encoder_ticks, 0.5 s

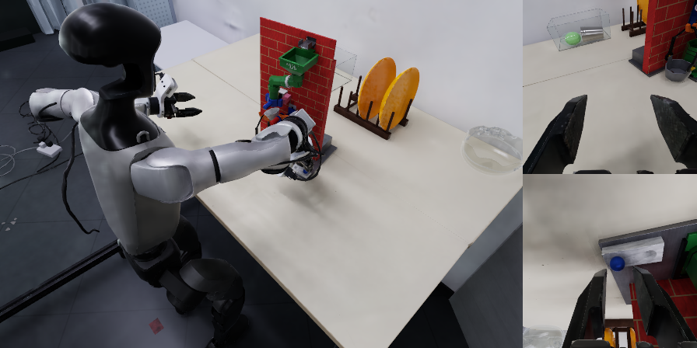R joints -92 -35 96 45 -37 -42 38, 394 -105 34, 35 -1 -94, 5 100 1, 23. L joints 36 68 12 -35 -52 -2 9, 261 230 121, 95 -19 -26, -23 -96 -14, 60. Camera -118 -534 683, 44 54 -72, 77 -64 0
1002,1652,3144,2556,1630,1569,2479,23,2462,2819,2181,1653,1455,2022,2147,60

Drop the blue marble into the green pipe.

1008,1656,3145,2553,1631,1571,2483,23,2462,2819,2181,1653,1455,2022,2147,60
